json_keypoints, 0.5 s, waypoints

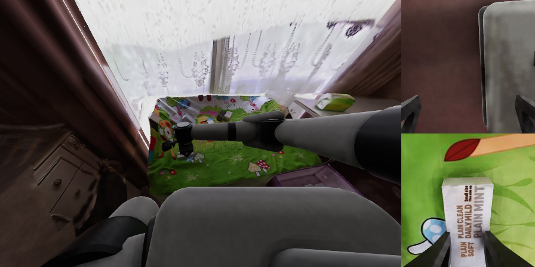R 411 136 22, 0 1 -100, 97 24 0, 29. L 90 291 -298, 21 -1 -98, -6 -100 0, 89. Base. Camera 63 59 535, 69 0 -72, 0 -100 0
{"right": {"points": [410.8, 135.4, 142.4, 387.4, 130.3, 22.3, 434.9, 142.2, 22.5]}, "left": {"points": [64.6, 292.0, -180.6, 86.5, 236.4, -298.2, 92.9, 345.7, -297.7]}, "base": [0.0, 0.0, 0.000]}

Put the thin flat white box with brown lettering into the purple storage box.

{"right": {"points": [407.3, 131.6, 207.8, 384.7, 126.8, 87.8, 429.9, 138.5, 87.9]}, "left": {"points": [64.6, 292.1, -180.6, 86.5, 236.5, -298.1, 92.9, 345.6, -297.7]}, "base": [0.0, -0.1, -0.001]}
